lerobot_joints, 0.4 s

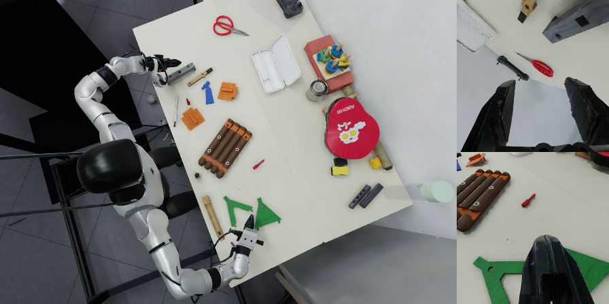R joints -48 -93 89 14 89 -36 51, 293 -249 121, 58 72 -37, 77 -63 -1, 0. L joints 42 76 39 7 56 -29 -5, 244 421 113, 79 12 -61, -52 65 -55, 46. Camera 240 -160 1040, 7 17 -98, 93 -37 0
{"right_j1.pos": -48.3, "right_j2.pos": -92.8, "right_j3.pos": 89.3, "right_j4.pos": 13.5, "right_j5.pos": 89.5, "right_j6.pos": -35.6, "right_j7.pos": 50.6, "right_grip.pos": 0, "left_j1.pos": 42.2, "left_j2.pos": 76.0, "left_j3.pos": 39.1, "left_j4.pos": 7.0, "left_j5.pos": 56.4, "left_j6.pos": -29.5, "left_j7.pos": -4.9, "left_grip.pos": 56}

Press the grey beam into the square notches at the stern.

{"right_j1.pos": -48.3, "right_j2.pos": -92.8, "right_j3.pos": 89.3, "right_j4.pos": 13.5, "right_j5.pos": 89.5, "right_j6.pos": -35.6, "right_j7.pos": 50.6, "right_grip.pos": 0, "left_j1.pos": 50.7, "left_j2.pos": 75.2, "left_j3.pos": 42.2, "left_j4.pos": 0.7, "left_j5.pos": 75.7, "left_j6.pos": -27.5, "left_j7.pos": 3.3, "left_grip.pos": 58}
